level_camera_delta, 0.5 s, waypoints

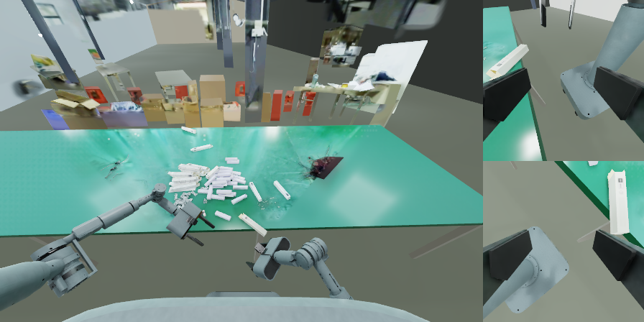R 60 782 255, -39 87 32, 63 -1 78, 88. L -176 777 345, 79 49 -37, -43 0 -90, 88. Base. Camera 880, 0 65 76, 100 1 0

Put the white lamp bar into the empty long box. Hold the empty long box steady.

L500500500500500500501 B525497500
